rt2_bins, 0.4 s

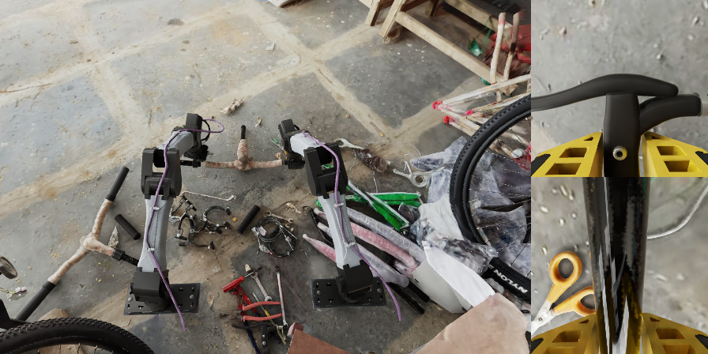R 530 -175 68, 25 -19 -95, -97 -5 -25, 22. L 569 236 74, 29 9 -95, -25 -95 -17, 21. Camera -130 -30 1123, 49 -1 -87, -3 -100 -1

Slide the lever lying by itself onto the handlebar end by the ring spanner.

0 128 125 128 128 128 125 255 129 131 130 129 128 128 118
